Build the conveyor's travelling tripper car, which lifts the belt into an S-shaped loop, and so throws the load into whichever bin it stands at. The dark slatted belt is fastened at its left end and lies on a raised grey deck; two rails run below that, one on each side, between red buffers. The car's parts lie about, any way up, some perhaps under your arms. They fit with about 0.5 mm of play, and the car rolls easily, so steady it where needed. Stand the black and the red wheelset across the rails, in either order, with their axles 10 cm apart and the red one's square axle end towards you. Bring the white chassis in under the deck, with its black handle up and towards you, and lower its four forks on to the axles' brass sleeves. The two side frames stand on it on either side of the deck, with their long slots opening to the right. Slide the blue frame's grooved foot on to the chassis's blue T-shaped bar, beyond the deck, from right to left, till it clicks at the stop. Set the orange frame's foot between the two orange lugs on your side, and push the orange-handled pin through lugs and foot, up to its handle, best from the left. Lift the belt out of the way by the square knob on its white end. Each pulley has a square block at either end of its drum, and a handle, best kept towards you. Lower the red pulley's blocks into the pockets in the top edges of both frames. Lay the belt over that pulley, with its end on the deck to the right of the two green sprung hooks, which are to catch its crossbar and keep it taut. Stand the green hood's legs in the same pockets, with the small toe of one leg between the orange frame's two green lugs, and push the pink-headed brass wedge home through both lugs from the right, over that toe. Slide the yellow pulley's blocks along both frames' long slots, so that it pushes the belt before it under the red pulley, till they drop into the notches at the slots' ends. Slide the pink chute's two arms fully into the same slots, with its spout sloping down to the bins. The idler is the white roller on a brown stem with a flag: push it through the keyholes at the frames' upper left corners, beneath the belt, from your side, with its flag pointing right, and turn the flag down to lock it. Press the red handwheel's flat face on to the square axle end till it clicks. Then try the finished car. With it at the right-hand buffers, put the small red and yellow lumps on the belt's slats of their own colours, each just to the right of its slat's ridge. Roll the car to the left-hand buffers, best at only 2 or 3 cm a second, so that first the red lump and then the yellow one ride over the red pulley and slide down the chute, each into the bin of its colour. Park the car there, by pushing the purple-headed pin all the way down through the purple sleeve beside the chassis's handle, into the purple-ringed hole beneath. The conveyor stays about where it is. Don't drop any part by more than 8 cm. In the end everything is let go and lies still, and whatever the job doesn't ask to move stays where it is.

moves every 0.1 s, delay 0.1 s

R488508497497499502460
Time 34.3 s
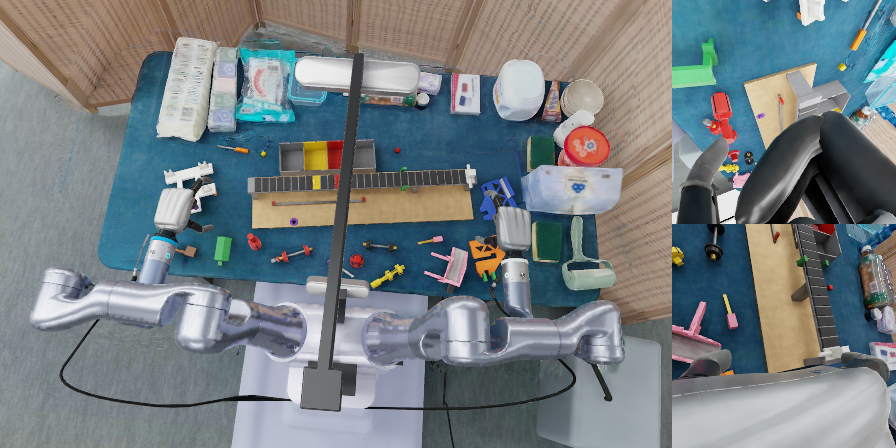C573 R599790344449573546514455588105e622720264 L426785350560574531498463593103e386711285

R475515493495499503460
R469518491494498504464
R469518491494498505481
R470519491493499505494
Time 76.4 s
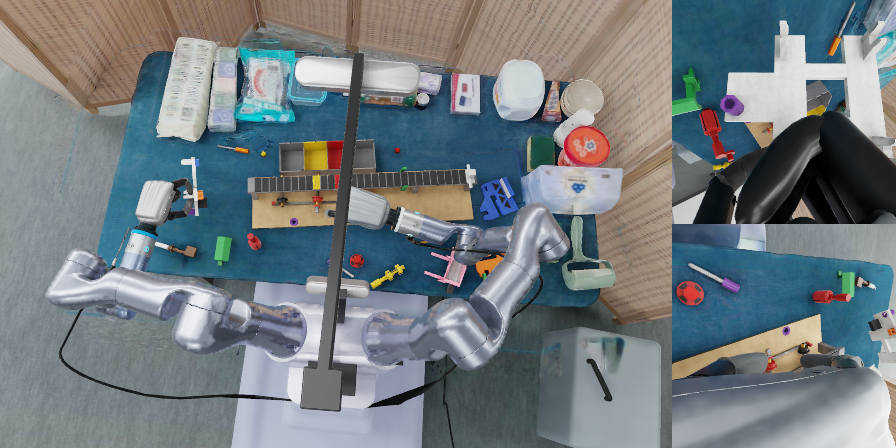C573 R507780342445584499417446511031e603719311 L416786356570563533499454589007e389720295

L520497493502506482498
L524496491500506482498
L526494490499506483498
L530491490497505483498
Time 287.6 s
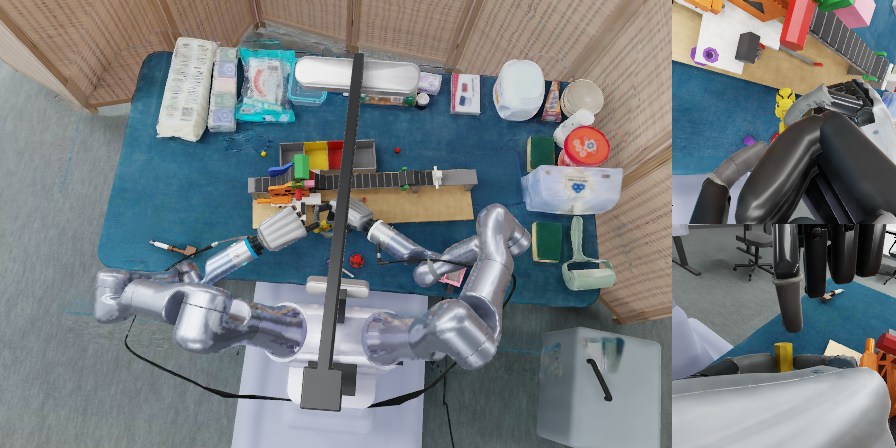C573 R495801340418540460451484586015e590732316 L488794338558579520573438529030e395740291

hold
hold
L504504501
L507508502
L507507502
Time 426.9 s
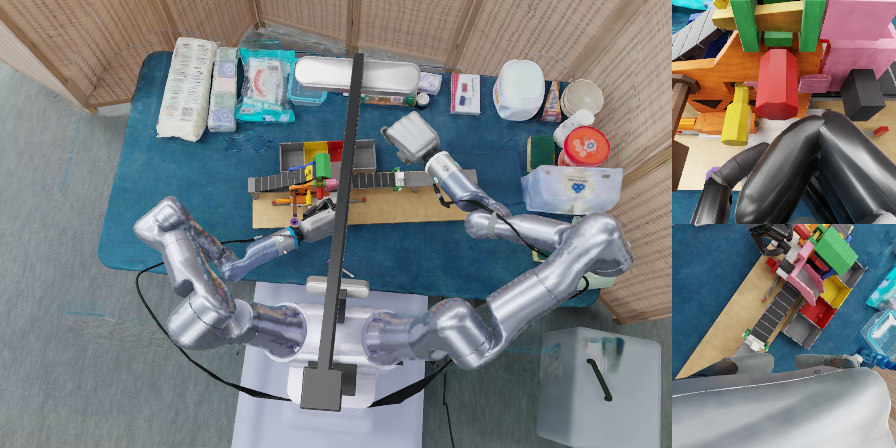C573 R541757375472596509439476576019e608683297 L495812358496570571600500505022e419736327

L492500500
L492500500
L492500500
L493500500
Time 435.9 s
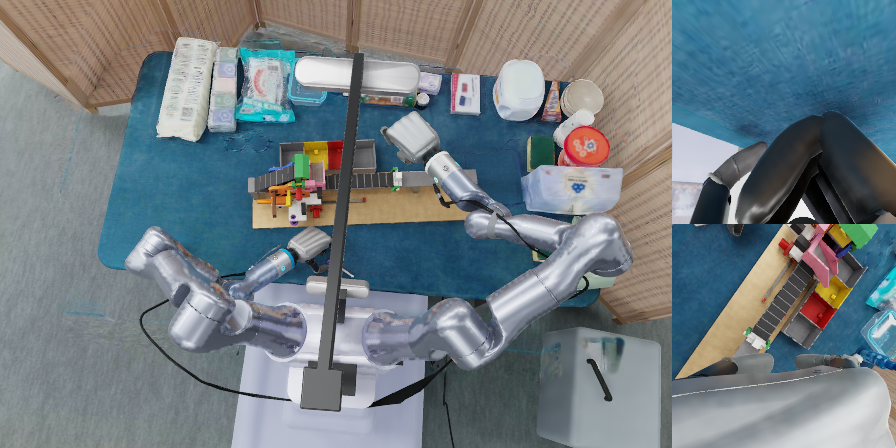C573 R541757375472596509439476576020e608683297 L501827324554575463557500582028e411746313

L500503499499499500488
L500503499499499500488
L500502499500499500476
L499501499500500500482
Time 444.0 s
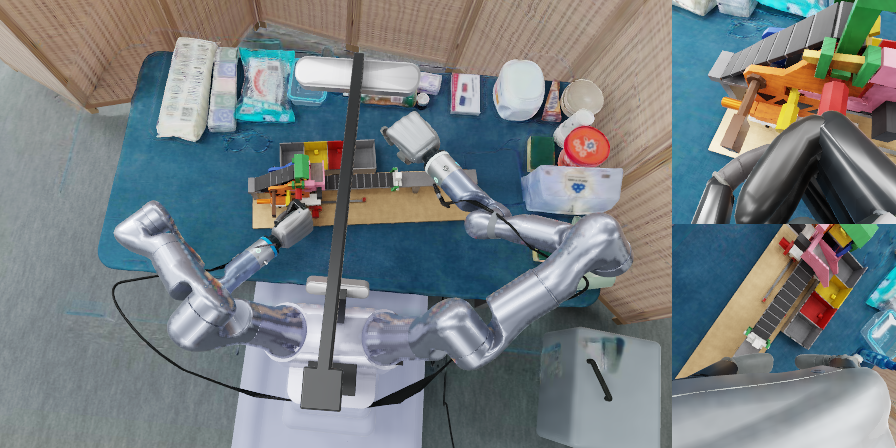C573 R541757375472596509439476576020e608683296 L475803352478573565595501531014e412732323

L502498500
L502498500
L502498500
L502498500
L502498500
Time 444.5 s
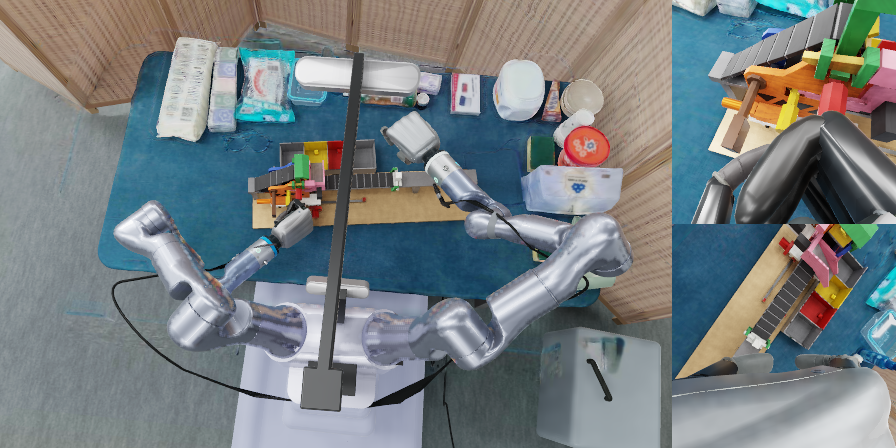C573 R541757375472596509439476576021e608683296 L475803352478573565595501531014e412732323

L501498500
hold
hold
hold
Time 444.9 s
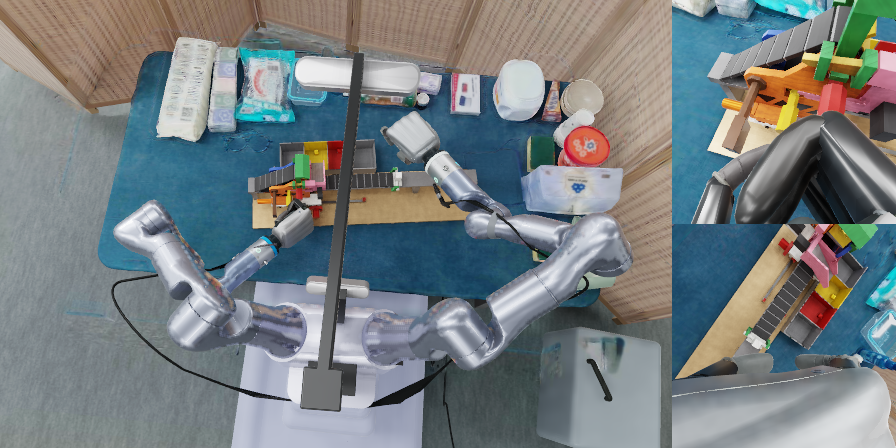C573 R541757375472596509439476576021e608683296 L475802352478573565595501530014e412732323

hold
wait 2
L501503499
L501506499500501500490
L500507498
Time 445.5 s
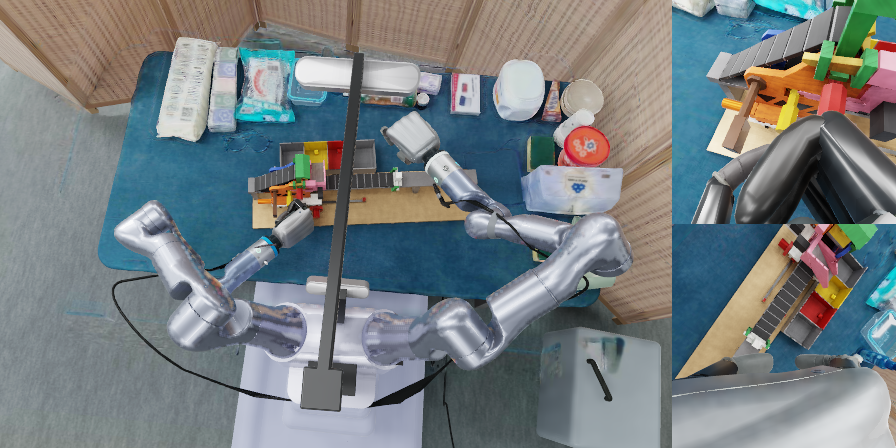C573 R541757375472596509439476576021e608683296 L476803352479572566595501530014e412732323

L499505498
L499503498
L499503499
L499503499
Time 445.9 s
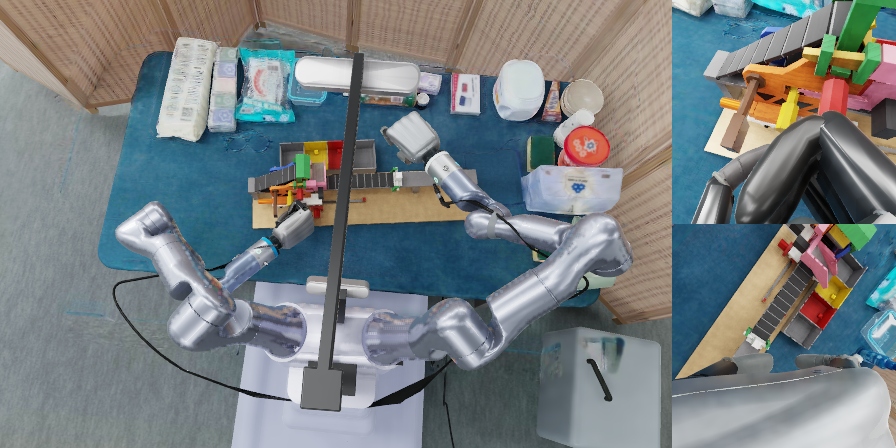C573 R541757375472596509439476576021e608683296 L476803352479572566596501529014e413733323

L499503498
L499502498
L500502499
L500502499
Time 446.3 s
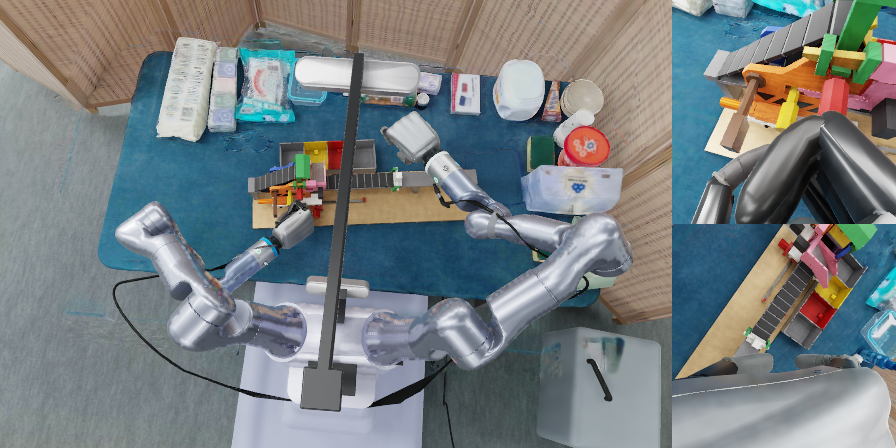C573 R541757375472596509439476576021e608683296 L476804352479572566596501530014e413733323

L500502499
hold
L500503499500501500490
L500504500
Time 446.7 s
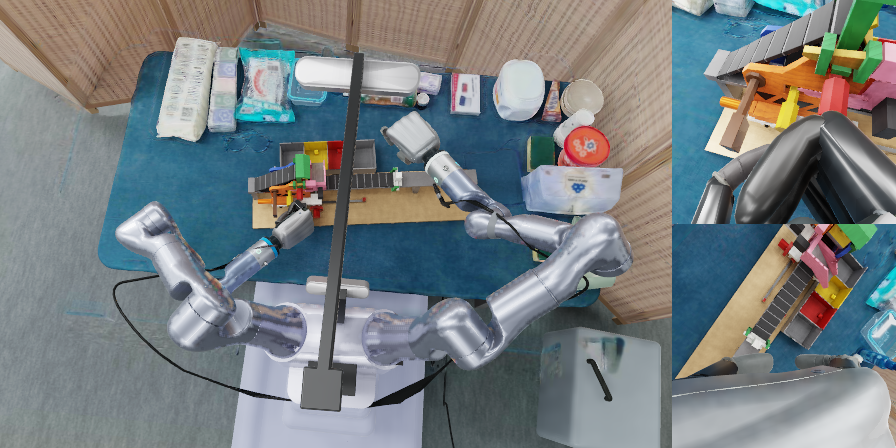C573 R541757375472596509439476576021e608683296 L476804352479572566596500529014e413733323

L499503500
L499502500
L498502500
L498502500
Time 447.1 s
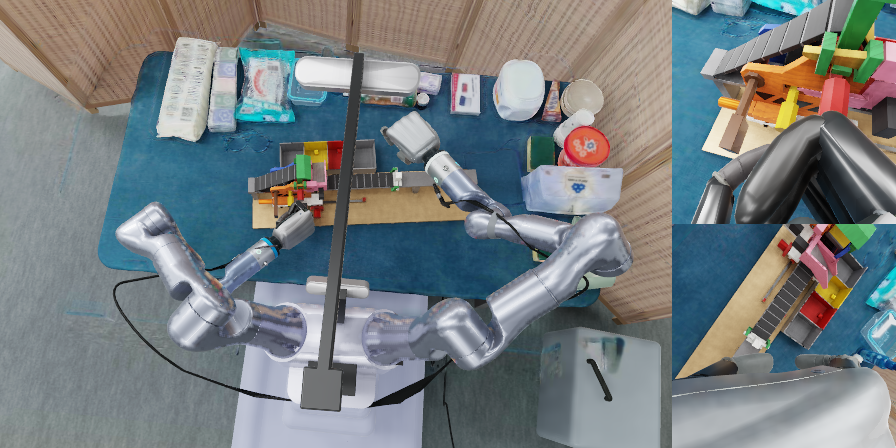C573 R541757375472596509439476576021e608683296 L476804352480572566596500529014e413734323

L498502500
L498502500
L499502500
hold
hold
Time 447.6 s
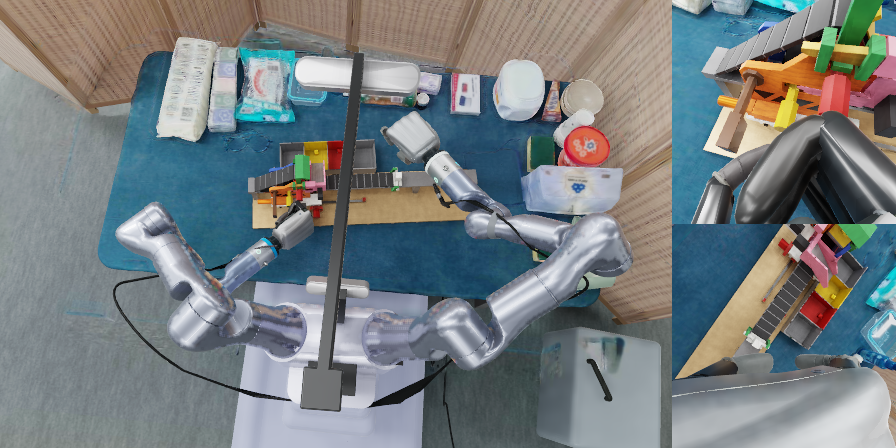C573 R541757375472596509439476576021e608683296 L476805352479572566596501529014e413734323

hold
L501502500500503500490
L500505500500506500490
L499505500500505501490
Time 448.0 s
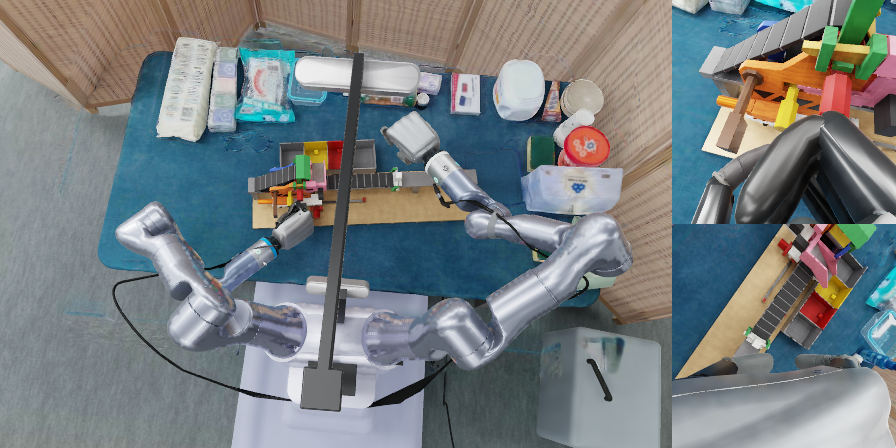C573 R541757375472596509439476576021e608683296 L476805352482572566596500526014e413733323

L498508501500504502490
L498510501500505502490
L497508501500505501490
hold
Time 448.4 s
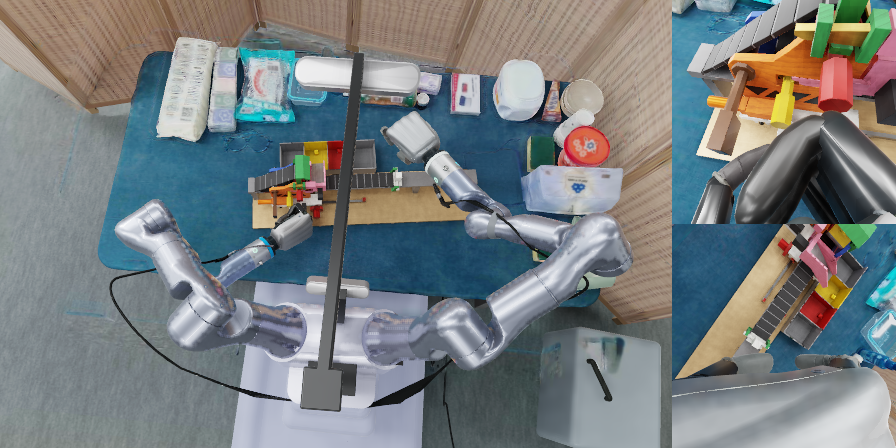C573 R541757375472596509439476576021e608683296 L476808352486573567598501520014e413732324

hold
hold
hold
hold
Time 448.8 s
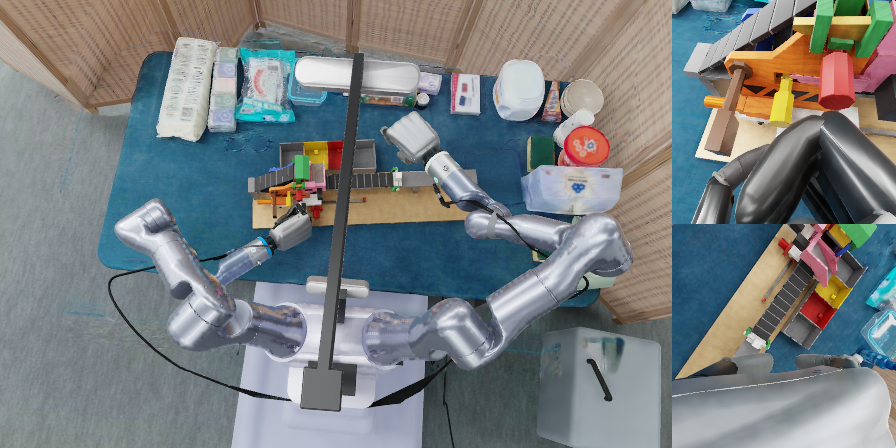C573 R541757375472596509439476576021e608683296 L476809352487573568598501518014e413731324

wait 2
L501502500500504500490
L501505501500509500490
L499506501501511501490
L497506500501506502490
